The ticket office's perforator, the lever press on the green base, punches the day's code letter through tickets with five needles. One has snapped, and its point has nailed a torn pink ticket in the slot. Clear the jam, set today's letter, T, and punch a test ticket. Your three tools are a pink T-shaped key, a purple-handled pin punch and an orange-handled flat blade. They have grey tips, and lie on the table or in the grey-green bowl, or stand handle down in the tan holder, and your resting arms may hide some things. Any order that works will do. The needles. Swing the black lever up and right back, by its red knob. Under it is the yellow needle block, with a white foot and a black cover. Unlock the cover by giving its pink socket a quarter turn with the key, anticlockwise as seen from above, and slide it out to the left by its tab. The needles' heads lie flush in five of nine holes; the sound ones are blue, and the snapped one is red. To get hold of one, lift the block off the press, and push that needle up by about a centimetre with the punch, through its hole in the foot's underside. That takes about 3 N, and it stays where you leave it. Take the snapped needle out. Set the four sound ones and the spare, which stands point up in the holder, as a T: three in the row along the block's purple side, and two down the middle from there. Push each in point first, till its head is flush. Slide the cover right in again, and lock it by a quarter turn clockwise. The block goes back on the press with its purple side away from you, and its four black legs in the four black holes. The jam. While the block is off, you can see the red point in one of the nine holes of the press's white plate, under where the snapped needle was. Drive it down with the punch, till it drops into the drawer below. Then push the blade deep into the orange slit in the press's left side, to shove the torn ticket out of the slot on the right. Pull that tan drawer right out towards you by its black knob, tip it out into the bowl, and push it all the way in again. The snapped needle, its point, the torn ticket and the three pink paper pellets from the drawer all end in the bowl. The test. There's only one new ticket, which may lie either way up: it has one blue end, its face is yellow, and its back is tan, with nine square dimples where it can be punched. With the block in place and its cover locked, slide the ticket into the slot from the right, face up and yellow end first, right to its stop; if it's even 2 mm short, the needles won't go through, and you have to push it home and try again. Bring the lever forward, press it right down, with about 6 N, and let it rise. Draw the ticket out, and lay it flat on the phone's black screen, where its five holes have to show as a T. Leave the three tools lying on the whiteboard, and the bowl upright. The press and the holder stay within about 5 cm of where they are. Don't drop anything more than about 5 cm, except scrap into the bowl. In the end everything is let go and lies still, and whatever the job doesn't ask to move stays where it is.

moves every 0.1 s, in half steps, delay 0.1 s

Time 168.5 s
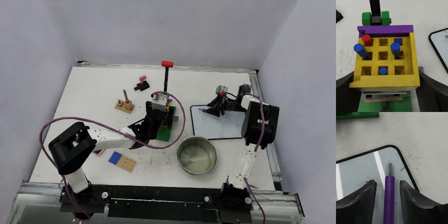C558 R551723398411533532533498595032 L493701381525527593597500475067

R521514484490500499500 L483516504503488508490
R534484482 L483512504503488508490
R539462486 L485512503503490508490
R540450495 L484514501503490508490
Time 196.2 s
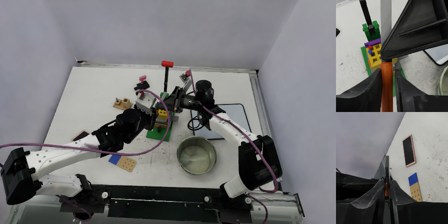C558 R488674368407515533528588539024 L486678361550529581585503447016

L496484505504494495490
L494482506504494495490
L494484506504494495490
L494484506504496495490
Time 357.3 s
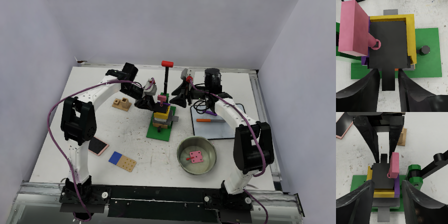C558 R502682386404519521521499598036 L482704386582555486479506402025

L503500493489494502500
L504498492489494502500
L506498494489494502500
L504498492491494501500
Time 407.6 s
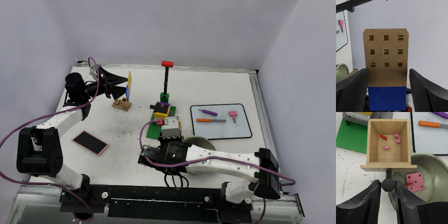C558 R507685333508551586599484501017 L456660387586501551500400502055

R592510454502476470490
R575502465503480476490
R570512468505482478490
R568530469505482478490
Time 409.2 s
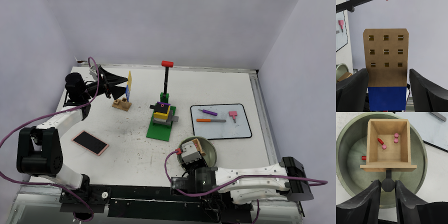C558 R530703320500552585590462523017 L456660387586501551500400502055

R509508499507498500490
R508502502506500501490
R507496503507500503490
R507494503507500503490
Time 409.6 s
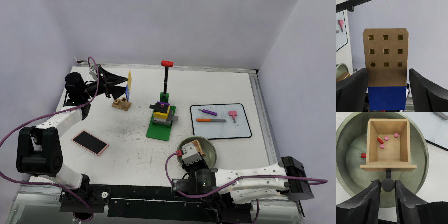C558 R530705319499552585589462524017 L456660387586501551500400502055

R508494504506500501490
R509496503507500500490
R507496503507500500490
R505494504506500498490
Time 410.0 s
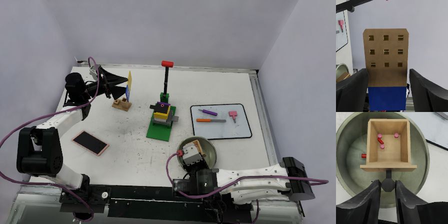C558 R531705319498552585590463524017 L456660387586501551500400502055

R503492505506502498490
R504492507
R505494504
R504496502
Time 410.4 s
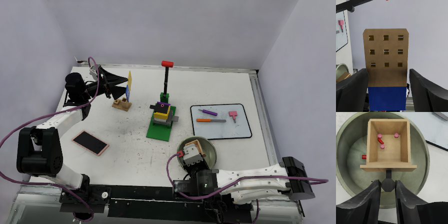C558 R531704319498550587590463523017 L456660387586501551500400502055

hold
hold
hold
hold
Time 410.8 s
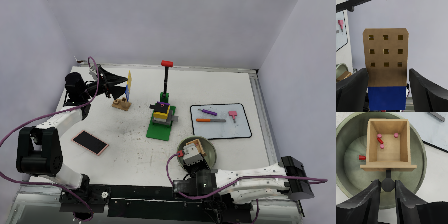C558 R531704320500549587589461522017 L456660387586501551500400502055

R497498499
R496498501
R496498501
R496498501
R496498501
R500496500501496494490
R503494501501492487490
R507490500504486473490
R511486502505480461490
R516484502507476452490
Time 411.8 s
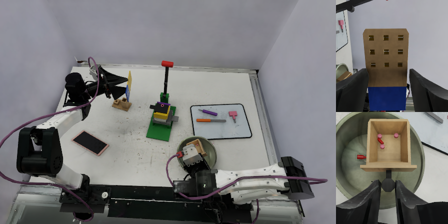C558 R532704320500549587585455525017 L456660387586501551500400502055

R517480503508474450490
R517478503508472450490
R518476505509472448490
R518476505508472447490
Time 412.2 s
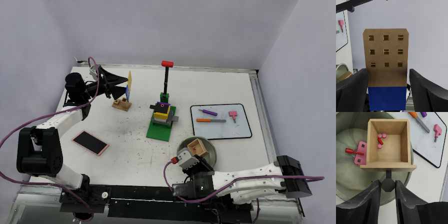C558 R534702320500546589570437533017 L456660387586501551500400502055

R518478505510472446490
R518478505510472446490
R517478503511472445490
R518480505510472443490
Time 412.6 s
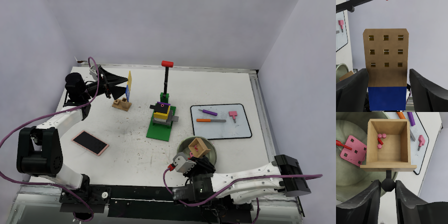C558 R535700320499543590550422538017 L456660387586501551500400502055

R519480504512474442490
R520482506512474442490
R520482506512474442490
R520484508511476440490
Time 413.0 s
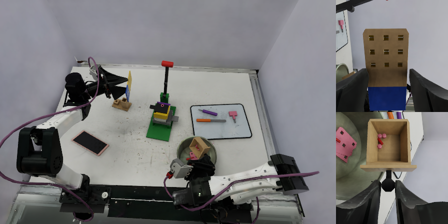C558 R536697320497540592527412539017 L456660387586501551500400502055

R520486508511476437490
R520488508512478435490
R518488510514478434490
R517488511514480434490
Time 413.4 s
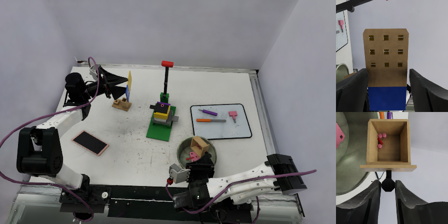C558 R536695321497537593501407537017 L456660387586501551500400502055

R514486510514480434490
R511484510514480434490
R508484509514482434490
R508484509514482434490
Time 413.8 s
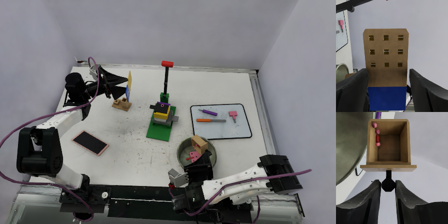C558 R535693322498533594479408532017 L456660387586501551500400502055

R507484510513484432490
R505484508511484433490
R503484508511484433490
R502486506512486430490
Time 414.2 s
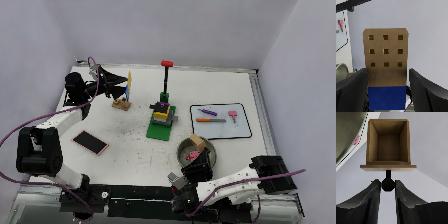C558 R533691323499528596451416524017 L456660387586501551500400502055

R500486507512486430490
R504490507509490444490
R508492504506494462490
R512494504504496473490
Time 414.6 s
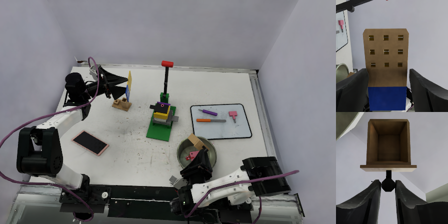C558 R531689323499525597434427518017 L456660387586501551500400502055

R514496503503498479490
R515498505502498482490
R517498503501500483490
R514500503502500484490
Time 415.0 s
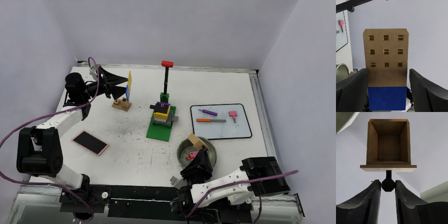C558 R532689323500524597430431517017 L456660387586501551500400502055

R511498502501500490490
R507500500
R504500499
hold
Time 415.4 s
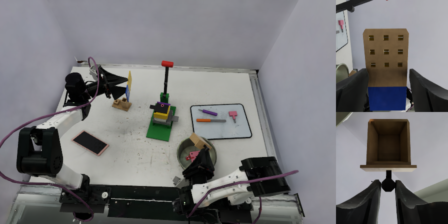C558 R533689324501523597426434516017 L456660387586501551500400502055

hold
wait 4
R503504498496502512490
R506508498495506522490
R511512498493508536490
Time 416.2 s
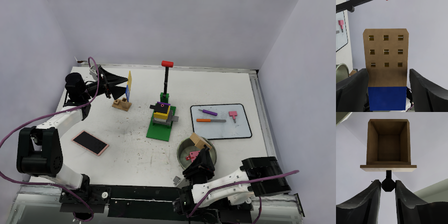C558 R533688324500524597428433516017 L456660387586501551500400502055

R514516496490512547490
R516520495489514555490
R514524493487516561490
R511526491486518562490
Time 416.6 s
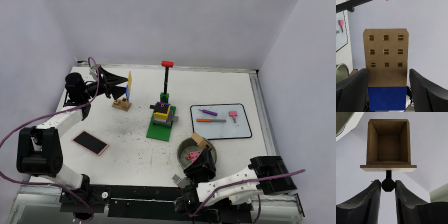C558 R535688324499525597441422520017 L456660387586501551500400502055

R508528490484518563490
R505526489484520563490
R502526489483520566490
R498524489483520566490
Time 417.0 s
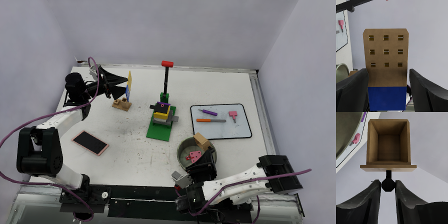C558 R538690323498530596467410527017 L456660387586501551500400502055

R495522489485522568490
R491520489483524569490
R485518488483524569490
R481518489483526569490
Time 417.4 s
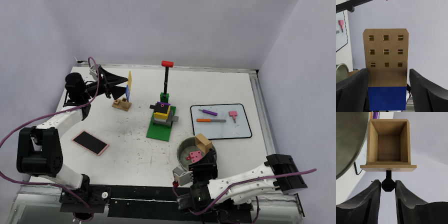C558 R540693322497533594492406533017 L456660387586501551500400502055

R476514489484530570490
R473514492484532570490
R468512492484532570490
R457500497486534569490
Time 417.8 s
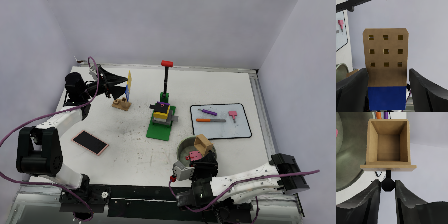C558 R539694322499537593519409536017 L456660387586501551500400502055

R445486503488534570490
R423462514491534570490
R407446523495534568490
R397434529497534564490
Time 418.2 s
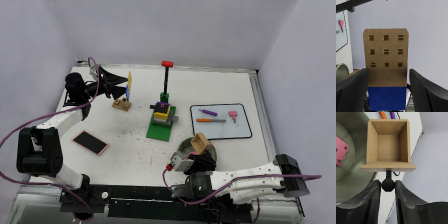C558 R533690323504540592547419534017 L456660387586501551500400502055

R392430533498534563490
R394436536500534562490
R397442537501534564490
R400464537501534564490
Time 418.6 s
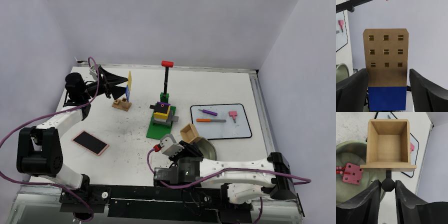C558 R520680328508541591570432524017 L456660387586501551500400502055

R400484537501534564490
R409518536501532559490
R412544534501532559490
R419552529501528557490
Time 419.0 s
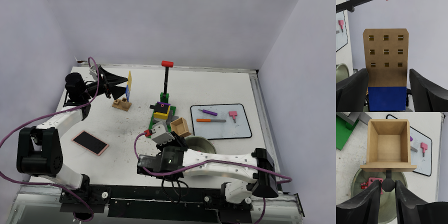C558 R510681332514541590583446512017 L456660387586501551500400502055

R420560528501526557490
R420566528502524554490
R422574530502524554490
R435564526501520545490
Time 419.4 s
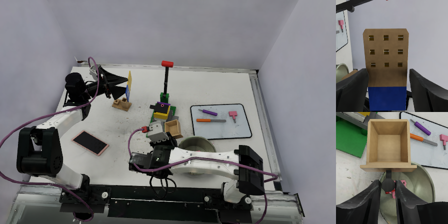C558 R503689335516543589591459504017 L456660387586501551500400502055

R438570526501520542490
R438572526501520542490
R433584530501522545490
R443572526501518538490
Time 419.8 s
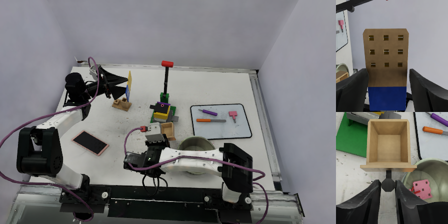C558 R496698337517544588595471496017 L456660387586501551500400502055

R443572526500520540490
R441568527501520542490
R439570528501520542490
R445562526501518538490
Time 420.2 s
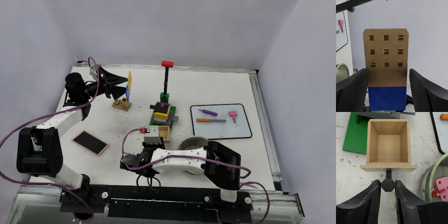C558 R490711339519545587598482488017 L456660387586501551500400502055

R450552526501516535490
R454540525502514532490
R459534525501512531490
R465530528500510526490
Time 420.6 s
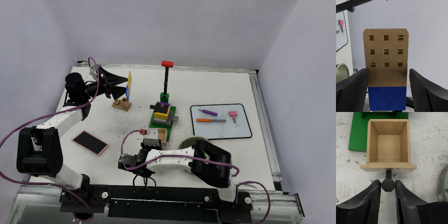C558 R487718341520546586598489483017 L456660387586501551500400502055

R470524527501508523490
R477522527500506519490
R480524525501506516490
R486524526499504513490
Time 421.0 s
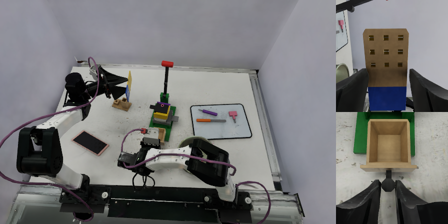C558 R485719343519547586598495481017 L456660387586501551500400502055

R489524527499504510490
R490520525498502508490
R488516522498502508490
R487514516498500508490
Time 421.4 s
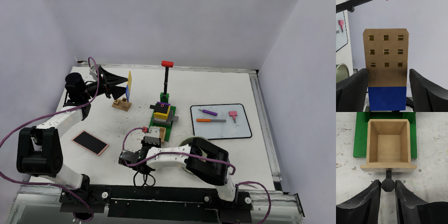C558 R485721345519547586598496480017 L456660387586501551500400502055

R487512513497500507490
R487512513497502507490
R489512512497502507490
R489510512499502506490
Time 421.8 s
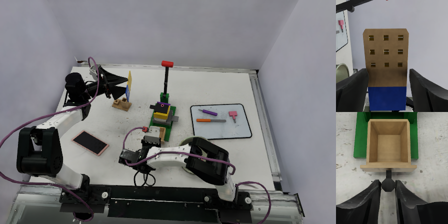C558 R485722345519547586598496480017 L456660387586501551500400502055

R488504508500500507490
R489500505
R491496501
R497496499
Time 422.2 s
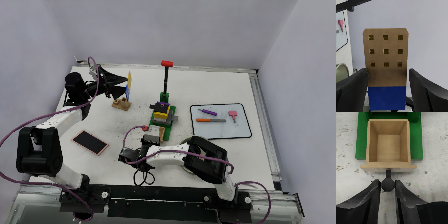C558 R484723347518548586598499480017 L456660387586501551500400502055

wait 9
R506498506
R510498515499502498490
R510500519
R511500524
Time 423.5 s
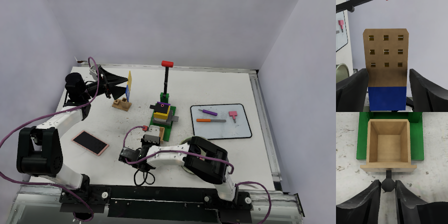C558 R484723348519548585598498479017 L456660387586501551500400502055

R507500517
R501500509
R498500504501498502514
R497498502501500502505
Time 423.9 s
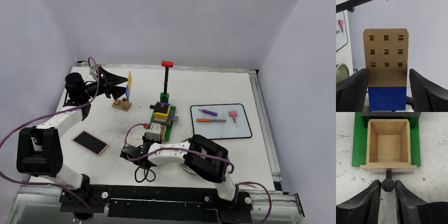C558 R485723349520548585598497479017 L456660387586501551500400502055

hold
R498498501501500502495
hold
hold
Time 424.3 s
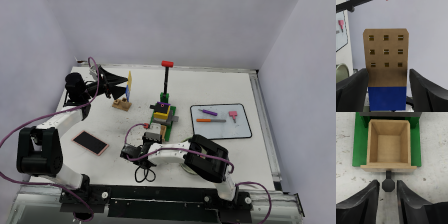C558 R485723350520548585598497479021 L456660387586501551500400502055

hold
R502504511497500502500
R505508518495502503500
R508512526493502504500
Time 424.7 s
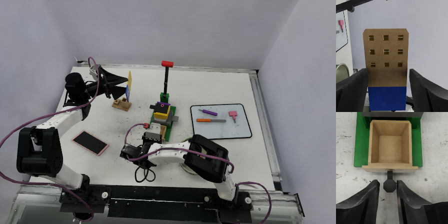C558 R485723351520548585598498478021 L456660387586501551500400502055

R506514527492502503500
R501512516492500503500
R499508513494498502500
R499508513
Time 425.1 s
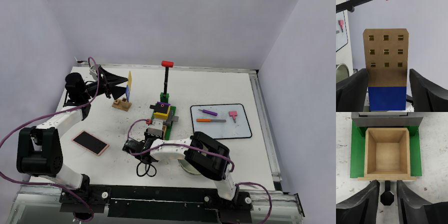C558 R487724354521550584597499476021 L456660387586501551500400502055

R500506514
R502506518
R502506518
R501506516
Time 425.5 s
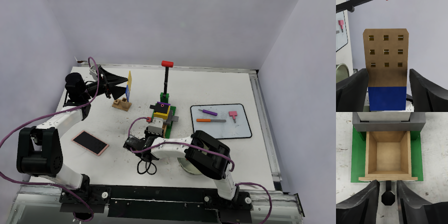C558 R487724356521551584597499477021 L456660387586501551500400502055

R500506512
R501508504
R501508502
R500508500
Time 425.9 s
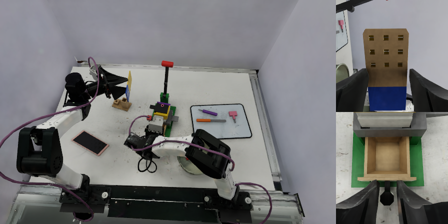C558 R487724358520551584597499477021 L456660387586501551500400502055

R500508500
R500506500
R500506500
R500504500
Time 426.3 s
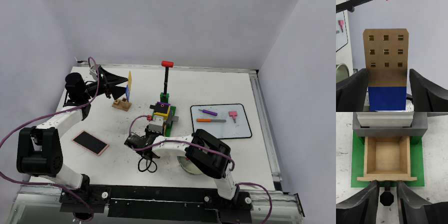C558 R487725358520552583597499477021 L456660387586501551500400502055

hold
hold
hold
R505502518
R508502538
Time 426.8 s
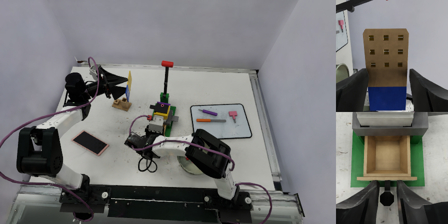C558 R487725358520552583597499478021 L456660387586501551500400502055

R510504551
R509504554
R502506544
R498508533
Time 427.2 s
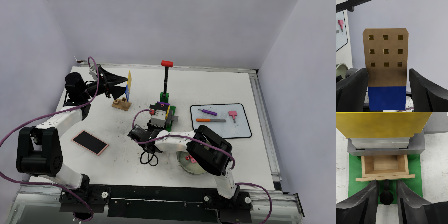C558 R489724365521552583597500476021 L456660387586501551500400502055

R494510528500494500500
R495512525
R497514524
R498514516
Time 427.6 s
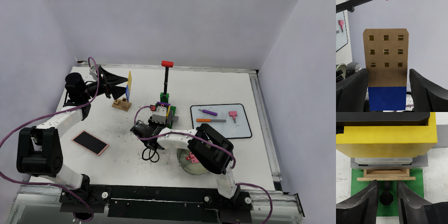C558 R490724370519552583597501477021 L456660387586501551500400502055

R499516513
R499518513
R500518514
R499516513
